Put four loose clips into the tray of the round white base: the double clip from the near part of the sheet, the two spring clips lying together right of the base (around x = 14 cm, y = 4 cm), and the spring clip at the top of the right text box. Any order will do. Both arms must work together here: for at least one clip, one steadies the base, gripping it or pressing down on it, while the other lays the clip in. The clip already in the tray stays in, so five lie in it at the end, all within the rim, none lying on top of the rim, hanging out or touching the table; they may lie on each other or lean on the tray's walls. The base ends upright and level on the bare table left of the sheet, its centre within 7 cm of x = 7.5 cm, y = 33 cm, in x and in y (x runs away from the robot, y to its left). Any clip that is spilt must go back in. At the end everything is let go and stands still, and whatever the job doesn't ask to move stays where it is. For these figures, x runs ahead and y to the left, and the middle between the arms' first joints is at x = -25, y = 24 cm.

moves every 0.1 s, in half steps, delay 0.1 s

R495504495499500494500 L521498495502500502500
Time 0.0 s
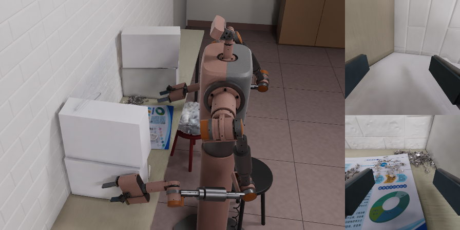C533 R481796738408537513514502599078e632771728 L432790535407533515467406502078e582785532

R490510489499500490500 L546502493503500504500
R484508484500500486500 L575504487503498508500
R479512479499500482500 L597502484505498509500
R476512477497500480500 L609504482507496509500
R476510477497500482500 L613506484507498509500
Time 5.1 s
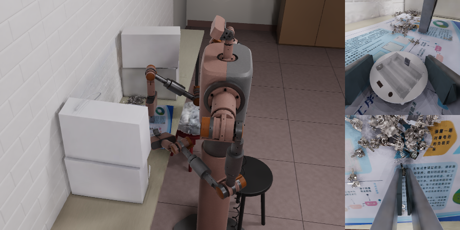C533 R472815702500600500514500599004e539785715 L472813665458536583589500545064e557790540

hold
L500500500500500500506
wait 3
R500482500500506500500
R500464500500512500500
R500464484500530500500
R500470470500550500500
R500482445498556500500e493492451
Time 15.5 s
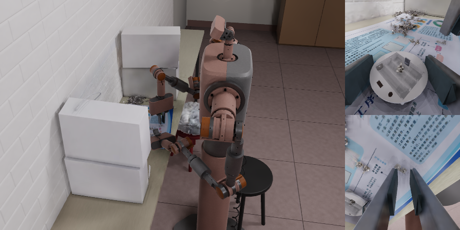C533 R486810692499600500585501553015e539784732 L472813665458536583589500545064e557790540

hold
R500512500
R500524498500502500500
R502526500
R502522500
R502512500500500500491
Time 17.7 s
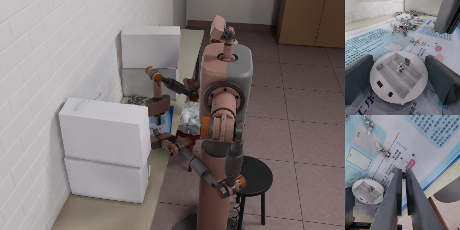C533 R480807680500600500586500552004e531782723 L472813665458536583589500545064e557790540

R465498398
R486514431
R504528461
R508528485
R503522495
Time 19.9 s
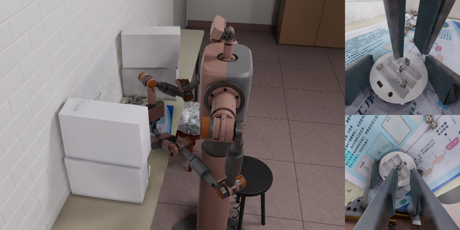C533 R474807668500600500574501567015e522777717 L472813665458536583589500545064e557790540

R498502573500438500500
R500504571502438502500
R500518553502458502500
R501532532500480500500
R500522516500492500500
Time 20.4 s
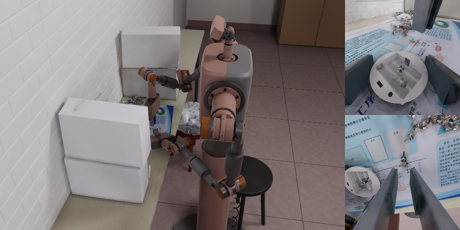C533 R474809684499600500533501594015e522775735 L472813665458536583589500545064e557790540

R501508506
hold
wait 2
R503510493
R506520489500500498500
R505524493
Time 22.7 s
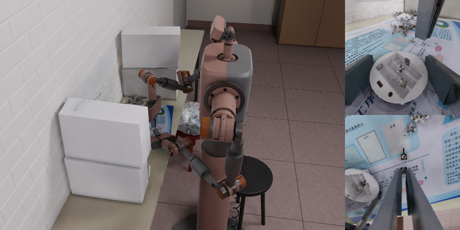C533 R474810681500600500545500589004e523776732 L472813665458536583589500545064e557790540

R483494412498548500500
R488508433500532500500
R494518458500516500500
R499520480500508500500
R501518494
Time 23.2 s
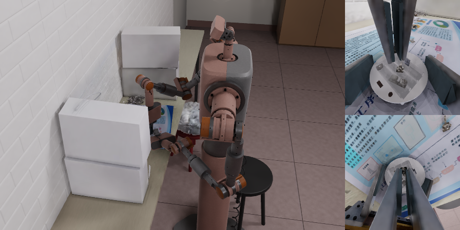C533 R471810665499600500570501571004e521776716 L472813665458536583589500545064e557790540

R500510500
hold
hold
hold
R500500500500500500505
R500500500500500500506
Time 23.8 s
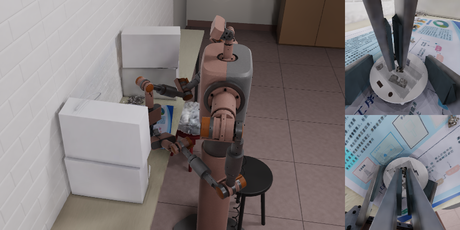C533 R471812665499600500570501571005e521777716 L472813665458536583589500545064e557790540

hold
hold
hold
hold
R501486504500502500506
R499470506500502500506
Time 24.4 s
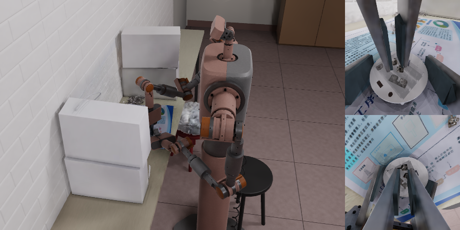C533 R471812665500600500571500571011e521777717 L472813665458536583589500545064e557790540

R497478537500504500500
R494492568498506502500
R496500581500506502500
R496500583500506500500
R497510561
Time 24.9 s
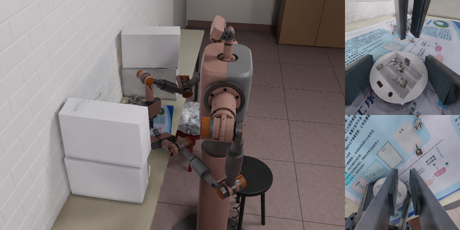C533 R470808678498600500573501568015e522777724 L472813665458536583589500545064e557790540

R498522539
R499516518
R501504504
hold
hold
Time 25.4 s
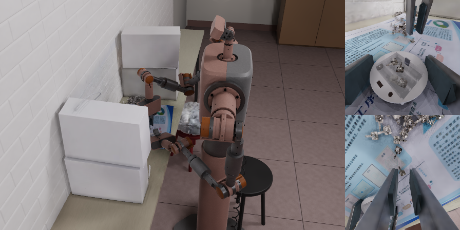C533 R470811686499600500575501567015e525778730 L472813665458536583589500545064e557790540

R501510496500502500500
R503520492
R505522493
R504520497
R500512500502502500491
R500504502502502500491
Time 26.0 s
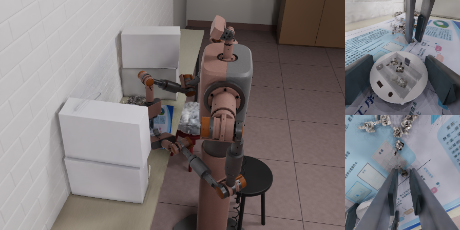C533 R470815685499600500575501566011e527779730 L472813665458536583589500545064e557790540

hold
hold
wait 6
R500480498500502500500
R500460500500504498500
R506456469498518500500
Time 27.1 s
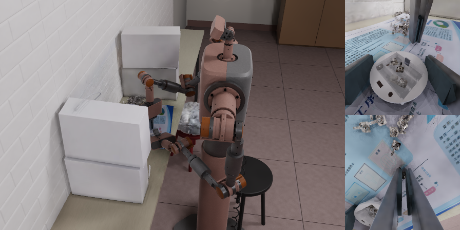C533 R471814685500600501576500565004e526779728 L472813665458536583589500545064e557790540

R513458439498532500500
R522476416498530500500
R526494401498524500500
R522514430500512500500
R515530462
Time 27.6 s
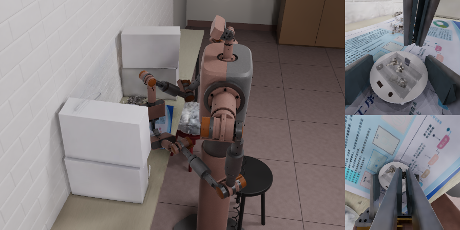C533 R475807667499600499589501545004e525779715 L472813665458536583589500545064e557790540

R506530487
R502524498
R500512500e498500514
Re496498513
hold
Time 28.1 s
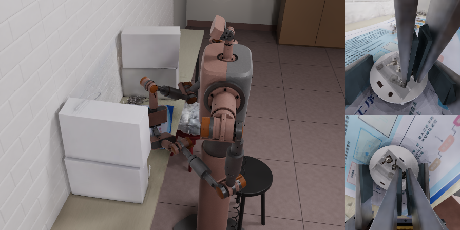C533 R476812664499600500590501544004e527780712 L472813665458536583589500545064e557790540

hold
hold
R500500500498500500506
R500500502498500500506
hold
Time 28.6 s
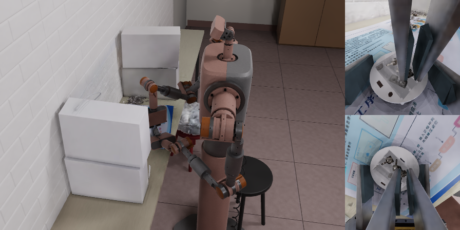C533 R476812664499600500590501544008e527780713 L472813665458536583589500545064e557790540

hold
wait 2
R500478500
R500456500
R492454529500500500507
R485460561500500500507
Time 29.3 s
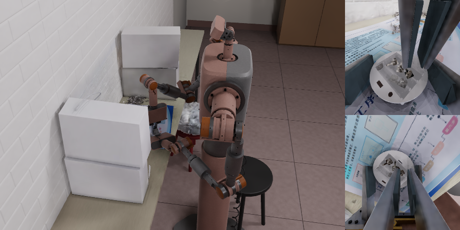C533 R476808666500600500590500545011e525779715 L472813665458536583589500545064e557790540

R480476586
R478492600
R482498583
R487498563
R493500533
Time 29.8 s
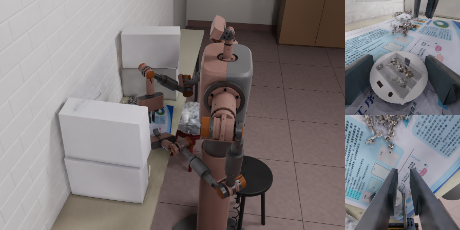C533 R472804686500600500590500544015e523777727 L472813665458536583589500545064e557790540

R497500510
hold
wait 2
L500484498500496500500
L499470494500494500500
L503476467500490500500e526498484
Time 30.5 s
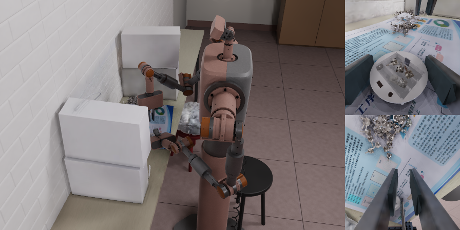C533 R471804689500600500590500544015e523777729 L473812665457537582589501546064e559789540

L506488441500488500500e537498462
L509496422498486502500
L507500410500482500500
L510506404500480498500e574482453
L508502402500480500500e570480453
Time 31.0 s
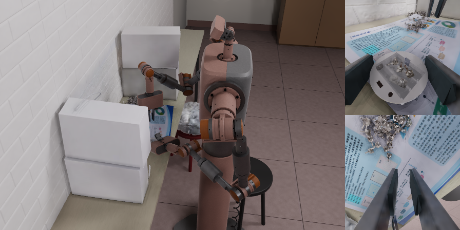C533 R471804689500600500590500544015e523777729 L474810648446537576581500558064e573787533

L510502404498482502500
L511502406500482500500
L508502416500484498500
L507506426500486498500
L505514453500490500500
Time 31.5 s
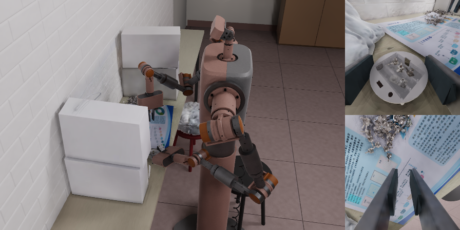C533 R471804689500600500590500544015e523777729 L476810624435537566571500570063e590781525

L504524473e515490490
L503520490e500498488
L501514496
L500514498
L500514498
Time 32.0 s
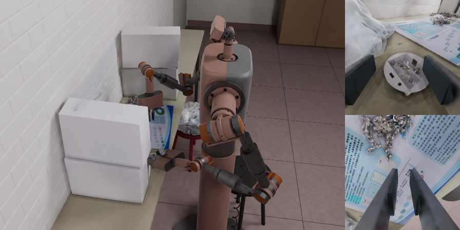C533 R471804689500600500590500544015e523777729 L476811620432535564568499573061e593778523

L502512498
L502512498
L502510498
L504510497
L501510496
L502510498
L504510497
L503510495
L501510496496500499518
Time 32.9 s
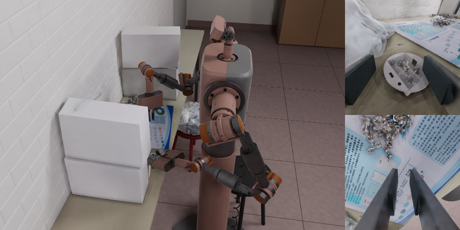C533 R471804689500600500590500544015e523777729 L475811620431534564568499573060e593779523

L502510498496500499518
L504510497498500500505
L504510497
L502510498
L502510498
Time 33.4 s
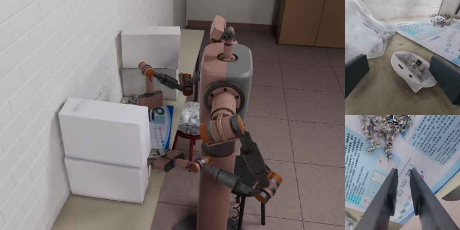C533 R471804689500600500590500544015e523777729 L475811619431534564568499574078e594778523

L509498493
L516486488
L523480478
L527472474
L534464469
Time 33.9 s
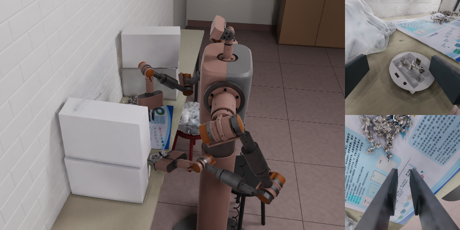C533 R471804689500600500590500544015e523777729 L479810616432537563568500573078e597776520

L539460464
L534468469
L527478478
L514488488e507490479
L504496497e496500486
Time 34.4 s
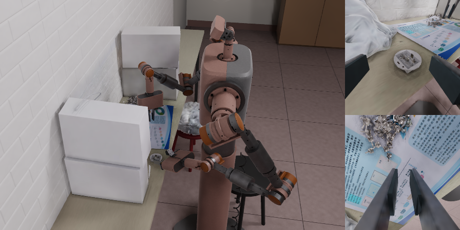C533 R471804689500600500590500544015e523777729 L487803609432537563568500573078e605770514

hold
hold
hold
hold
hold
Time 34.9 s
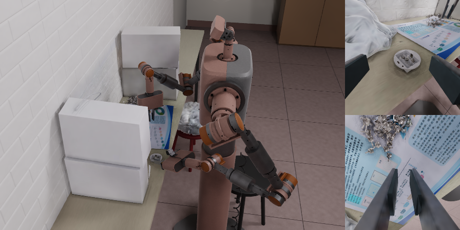C533 R471804689500600500590500544015e523777729 L487802608432537563568500573078e604769512

hold
hold
hold
hold
hold
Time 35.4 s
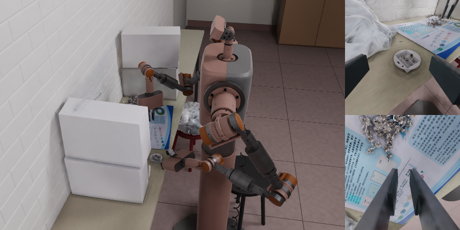C533 R471804689500600500590500544015e523777729 L487802608432537563568500573078e604769512

hold
hold
hold
hold
hold
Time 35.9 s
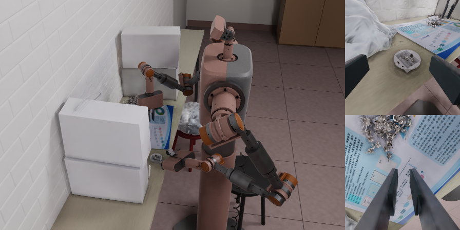C533 R471804689500600500590500544015e523777729 L487802608432537563568500573078e604769512

done
